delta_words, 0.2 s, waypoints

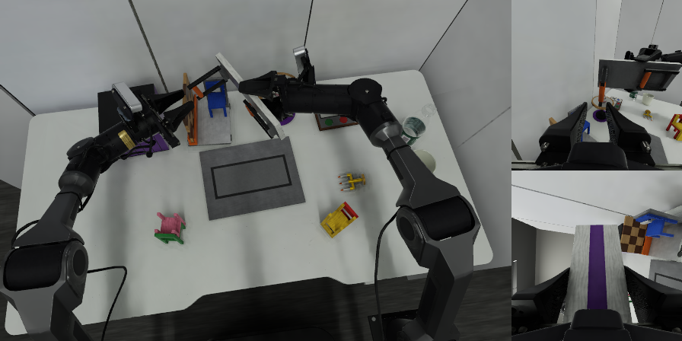R -10 578 389, -97 18 16, 21 97 15, 84. L -157 616 404, 79 2 61, 61 -3 -79, 32. Camera 860, 0 93 37, 100 0 0

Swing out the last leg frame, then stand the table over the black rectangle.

R right 2 up 1 away 3 cw 1 close 16 L right 34 up 13 near 27 tipaway 1 cw 1 open 1
